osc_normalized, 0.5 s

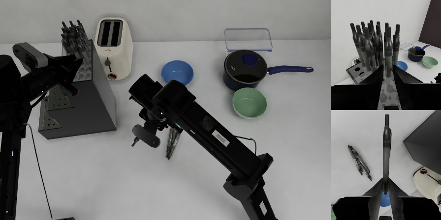R 329 46 185, 26 21 -94, 51 80 32, 9. L 414 236 363, 76 -61 -24, -63 -78 0, 18. Camera 0 0 902, 44 1 -90, 0 -100 -1

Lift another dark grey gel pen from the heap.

[-0.022, -0.035, 0.180, 0.325, 0.128, -0.679, 1.00, -0.203, 0.086, 0.120, 0.003, 0.005, -0.009, 0.41]
